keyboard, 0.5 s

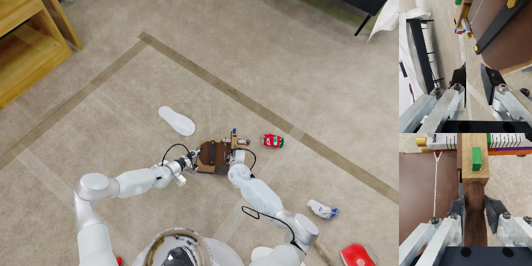R 215 1408 528, 5 79 61, 100 1 -10, 24. L 33 1328 524, 65 43 63, -35 90 -26, 19. Camera 1531, 2 90 43, 100 -2 0

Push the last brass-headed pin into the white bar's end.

R> r1 s2 i1 x24 L> x1
